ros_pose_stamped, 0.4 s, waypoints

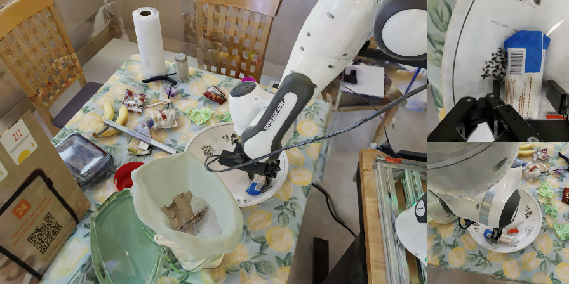R 420 -144 30, -24 7 -97, 92 -29 -25, 58. Camera 441 465 902, 13 -63 -76, -98 -21 0
pose: {position: {x: 0.4196, y: -0.1440, z: 0.0300}, orientation: {x: -0.799, y: -0.588, z: 0.075, w: 0.101}}
gripper: {position: 0.0581}

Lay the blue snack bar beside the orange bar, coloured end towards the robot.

pose: {position: {x: 0.4200, y: -0.1441, z: 0.0301}, orientation: {x: -0.799, y: -0.588, z: 0.075, w: 0.101}}
gripper: {position: 0.0179}
